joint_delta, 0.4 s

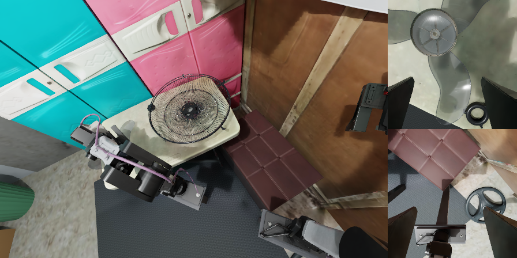R joints -11 86 110 -86 -5 -10, 279 -275 316, 47 0 -88, 0 -100 0, 87. L joints 83 76 52 -26 11 15, 62 558 134, 26 61 -75, 90 -43 -4, 87. Camera -7 -12 730, 37 35 -86, 35 -91 -22

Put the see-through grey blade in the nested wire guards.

L513540454593473440500
